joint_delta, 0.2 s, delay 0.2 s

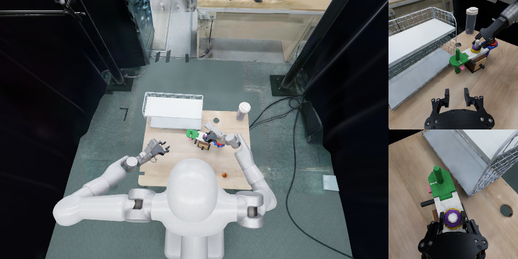R joints 16 29 -30 -93 6 40 40, 462 -65 141, 38 59 -71, 84 -54 1, 35. L joints 8 81 37 -116 -54 -7 -7, 364 195 216, 62 -63 -47, -71 -70 0, 31. Camera -17 -4 1415, 38 2 -92, 3 -100 -1

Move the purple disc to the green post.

R526518517430515582525465 L500500500500500500500501
